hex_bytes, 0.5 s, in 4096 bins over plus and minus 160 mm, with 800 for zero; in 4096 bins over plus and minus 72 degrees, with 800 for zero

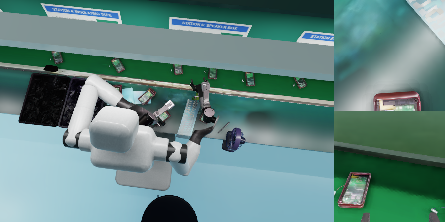R 189 1234 485, -15 28 95, 99 0 16, 71. L -49 1321 259, 27 94 22, 64 0 -77, 58. Camera 1336, -1 97 23, 100 1 0

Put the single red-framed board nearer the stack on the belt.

80080080080080080000098A7276C08087FF7CDBF0
